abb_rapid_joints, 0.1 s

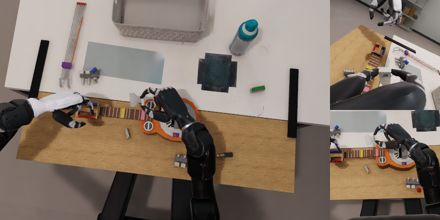R joints -38 2 1 6 -39 1 39, 493 64 161, -6 92 -40, 90 22 38, 21, tips -16 95 167, -16 142 177, -33 104 137, -39 104 115, -53 104 115. L joints -58 66 -55 0 -30 8 -35, 414 219 184, -51 -73 -46, 85 -52 -12, 32, tips 42 106 148, 42 164 146, 50 116 106, 63 116 91, 86 113 82. Camera 297 -33 1038, 20 3 -98, 14 -99 0
T_ROB_R: MoveAbsJ [-38.3,1.8,0.9,6.4,-39.3,1.1,38.7], vmax, fine, tool0;
T_ROB_R: g_MoveTo 20.6;
T_ROB_R: Set_thumb [-16.2,95.5,167.1];
T_ROB_R: Set_index [-15.6,141.7,177.0];
T_ROB_R: Set_middle [-33.4,104.2,136.6];
T_ROB_R: Set_ring [-38.9,104.4,115.4];
T_ROB_R: Set_little [-53.4,104.1,114.8];
T_ROB_L: MoveAbsJ [-57.6,66.1,-55.4,-0.5,-30.5,7.9,-34.8], vmax, fine, tool0;
T_ROB_L: g_MoveTo 31.6;
T_ROB_L: Set_thumb [41.6,106.3,148.2];
T_ROB_L: Set_index [41.5,164.1,145.6];
T_ROB_L: Set_middle [50.0,116.5,106.4];
T_ROB_L: Set_ring [62.6,115.8,91.1];
T_ROB_L: Set_little [85.6,113.3,82.1];

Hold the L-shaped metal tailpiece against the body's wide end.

T_ROB_R: MoveAbsJ [-31.4,0.4,0.8,0.2,-36.5,-7.7,34.4], vmax, fine, tool0;
T_ROB_R: g_MoveTo 0.0;
T_ROB_R: Set_thumb [-16.2,95.6,167.0];
T_ROB_R: Set_index [-15.5,141.3,176.9];
T_ROB_L: MoveAbsJ [-60.5,59.6,-56.3,6.7,-35.5,7.7,-41.8], vmax, fine, tool0;
T_ROB_L: g_MoveTo 29.7;
T_ROB_L: Set_thumb [41.6,106.9,148.0];
T_ROB_L: Set_index [41.5,163.5,145.6];
T_ROB_L: Set_little [85.5,113.3,82.0];
